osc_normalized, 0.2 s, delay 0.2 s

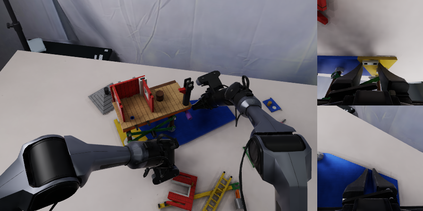R 580 -128 22, 50 37 -78, 61 -79 1, 11. L 339 38 26, 45 28 -85, -53 85 0, 40. Camera -16 -55 734, 60 10 -79, 16 -99 0

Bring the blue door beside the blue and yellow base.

[-0.004, -0.003, 0.002, 0.000, 0.000, 0.000, 0.76, 0.002, -0.002, 0.000, 0.000, 0.000, 0.000, 1.00]
